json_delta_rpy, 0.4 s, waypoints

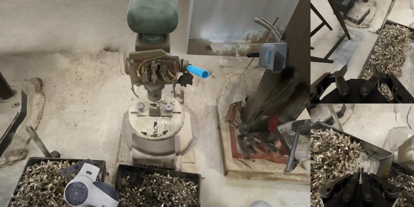R 505 119 244, 49 0 -87, 4 -100 2, 6. L 342 535 372, 45 -1 -89, 3 -100 2, 88. Camera 15 -9 1259, 60 -26 -76, -40 -92 0

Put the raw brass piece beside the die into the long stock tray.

{"right": {"position": {"x": 2.9, "y": 7.4, "z": -12.6}, "rotation": {"roll": 1.0, "pitch": -1.0, "yaw": 0.4}, "grip": 0.00}}
